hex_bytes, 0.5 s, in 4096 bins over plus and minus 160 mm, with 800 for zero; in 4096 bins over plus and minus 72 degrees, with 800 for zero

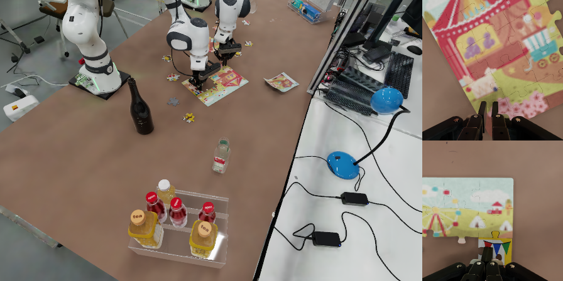R -11 840 914, 2 100 1, -74 2 -68, 0. L 130 846 1139, 3 100 -1, -97 3 -26, 11. Camera 873, 5 82 56, 100 -6 0

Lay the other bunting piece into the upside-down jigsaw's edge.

4C83787807FC7FF577FFF4D738F7868027FE513427
